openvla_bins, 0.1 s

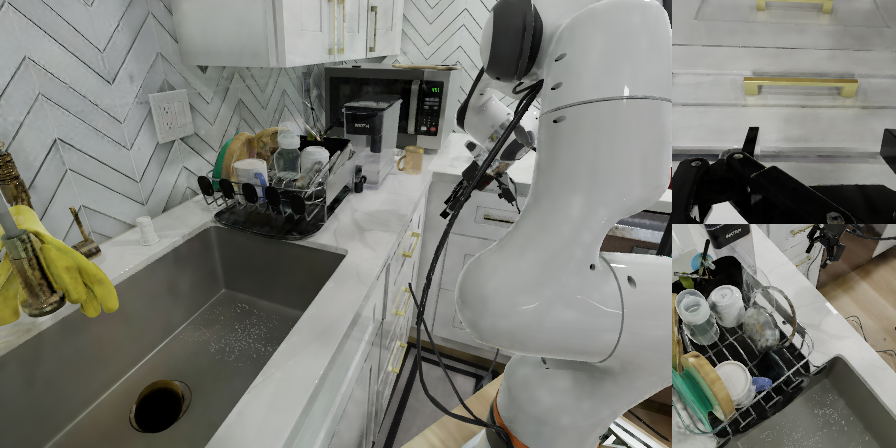R 317 -38 1030, -49 66 57, -38 43 -82, 89. Camera 426, 0 -89 -46

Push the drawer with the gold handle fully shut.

done
